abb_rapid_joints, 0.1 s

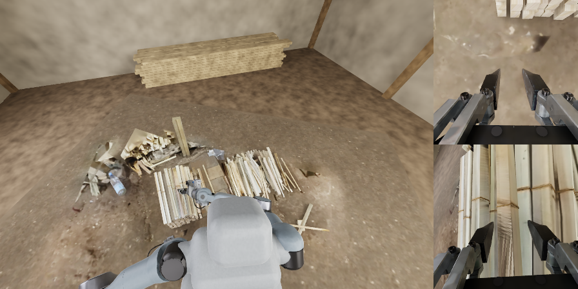R joints -22 88 -46 82 95 -12 41, 466 312 302, 45 64 -62, 31 -76 -57, 48. L joints 111 -22 -1 -115 -78 -10 -40, 144 369 111, 40 13 -91, 29 -96 0, 29. Camera -67 44 1472, 63 -2 -78, -7 -100 -3
T_ROB_R: MoveAbsJ [-21.6,88.3,-45.7,81.7,95.2,-11.9,41.2], vmax, fine, tool0;
T_ROB_R: g_MoveTo 47.6;
T_ROB_L: MoveAbsJ [110.6,-22.5,-1.2,-114.8,-78.0,-10.0,-40.0], vmax, fine, tool0;
T_ROB_L: g_MoveTo 28.5;

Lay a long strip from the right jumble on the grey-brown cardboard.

T_ROB_R: MoveAbsJ [-20.6,85.9,-43.7,86.6,97.5,-13.2,45.6], vmax, fine, tool0;
T_ROB_R: g_MoveTo 49.0;
T_ROB_L: g_MoveTo 30.1;
